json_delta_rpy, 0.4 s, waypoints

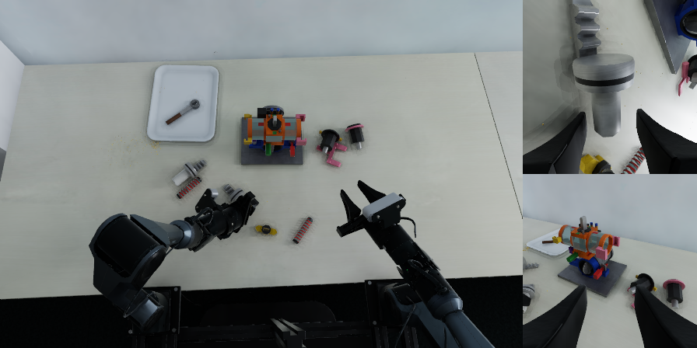R 232 -182 207, 87 42 -25, 43 -90 -1, 41. L 244 58 30, 48 -51 -72, 48 -53 70, 51. Camera -5 42 993, 34 -2 -94, -3 -100 1

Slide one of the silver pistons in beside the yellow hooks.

{"right": {"position": {"x": 0.0, "y": 0.1, "z": 0.1}, "grip": 0.42}, "left": {"position": {"x": 0.7, "y": 1.6, "z": -4.2}, "rotation": {"roll": 0.9, "pitch": 0.5, "yaw": 0.1}, "grip": 0.11}}
